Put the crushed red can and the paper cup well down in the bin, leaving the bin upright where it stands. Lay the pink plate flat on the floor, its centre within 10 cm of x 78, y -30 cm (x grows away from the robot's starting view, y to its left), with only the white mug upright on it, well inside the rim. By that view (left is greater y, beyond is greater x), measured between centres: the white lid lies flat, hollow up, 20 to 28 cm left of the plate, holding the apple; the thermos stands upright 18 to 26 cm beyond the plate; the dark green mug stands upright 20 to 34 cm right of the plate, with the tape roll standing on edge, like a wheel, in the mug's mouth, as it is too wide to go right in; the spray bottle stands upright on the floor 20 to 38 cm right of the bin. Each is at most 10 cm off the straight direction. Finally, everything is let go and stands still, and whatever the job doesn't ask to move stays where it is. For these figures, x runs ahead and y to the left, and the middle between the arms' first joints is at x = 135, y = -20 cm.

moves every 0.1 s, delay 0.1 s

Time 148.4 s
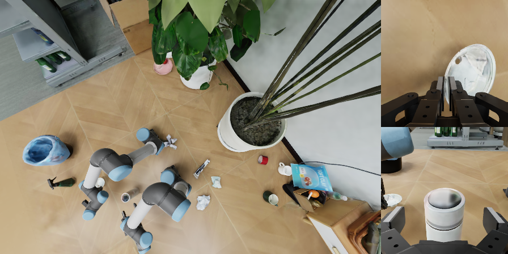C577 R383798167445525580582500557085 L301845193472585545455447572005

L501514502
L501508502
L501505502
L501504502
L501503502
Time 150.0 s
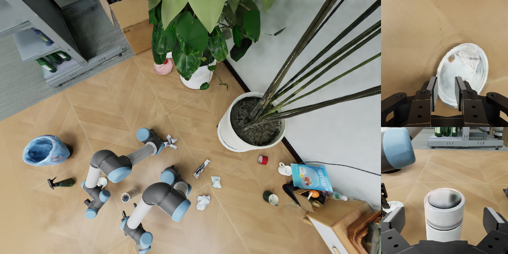C577 R383798167445525580582500557085 L302849194472585545455447572021

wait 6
L506479490
L512459481
L514437479500501500540
L514420480500501501540
L510432486499501501540
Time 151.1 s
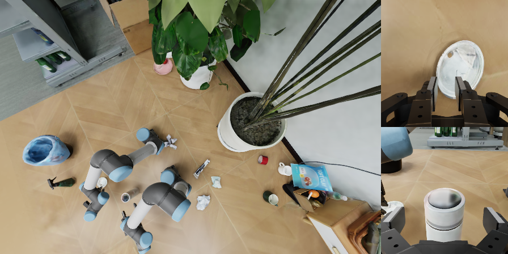C577 R383798167445525580582500557085 L304840190473585546455447572021

L509433507499504501540
L508435527499507501540
L509434545499510501536
L509433558499512501524
L507448549499510500524
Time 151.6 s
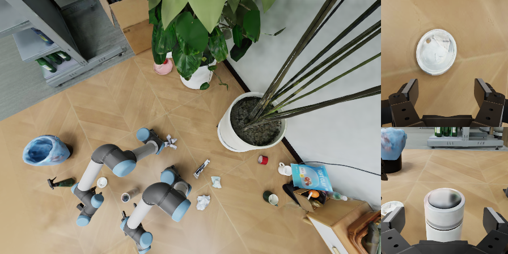C577 R383798167445525580582500557085 L307820196475584547459446574073

L508449553499511500512
L508449557499512500500
L509444563499513500500
L510440569499514501500
L508453554499511501500
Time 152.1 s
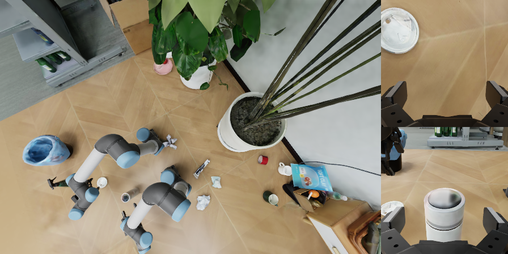C577 R383798167445525580582500557085 L309805213481585550468447579085

L508452556499511501500
L509450558500511500500
L509445564500513500500
L510440569500514500500
L508453554499511500500
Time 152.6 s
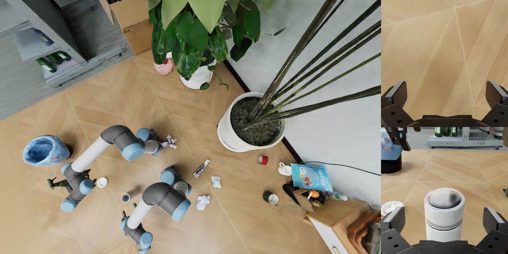C577 R383798167445525580582500557085 L312790231487584552478447582085

L509452556499511501500
L509450557499511501500
L507460546499509501500
L506470533499507501500
L503481519500504501500
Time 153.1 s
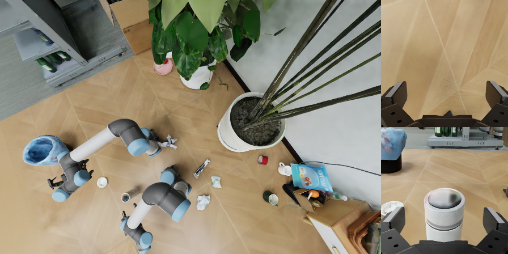C577 R383798167445525580582500557085 L314777247493585553487447584085

L502488510
L501492505
L500494502
L500495501
L499495501
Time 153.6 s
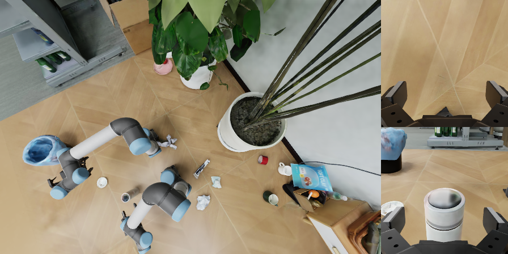C577 R383798167445525580582500557085 L315775249493584553489446584085

L499496501
L499496501
L499496500
L499496500
L499496500
L500496500
L500496500
L500496500
L500497500
L500497500
L500497500
L500498500
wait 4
L498499504499501500500
L494500512499504501500
L488502527498508502500
L481505544497512504500
L476507563496517506500
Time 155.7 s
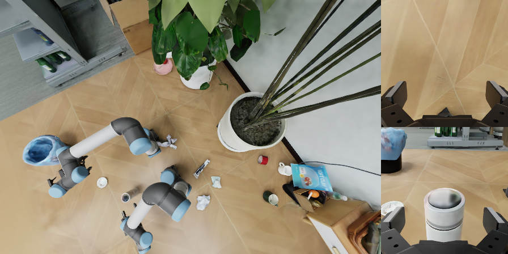C577 R383798167445525580582500557085 L313774253494585552493447585085

L474510582496522508500
L475512600496527509500
L479514615496531511500
L487515628497534512500
L493512601498527510500
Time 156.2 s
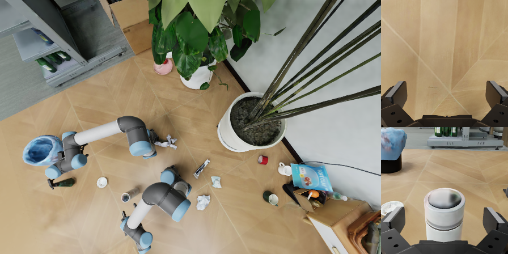C577 R383798167445525580582500557085 L305776281499587549521452585085

L502513606498528511500
L513514611500530512500
L524516622501534513500
L523514597501528510500
L533515600502529511500
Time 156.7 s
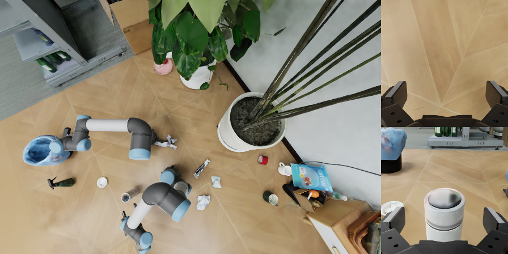C577 R383798167445525580582500557085 L307780315503588548553457574085

L542516599503530511500
L553517602505533512500
L563518601506534512500
L569518593507534511500
L571518582507532510500
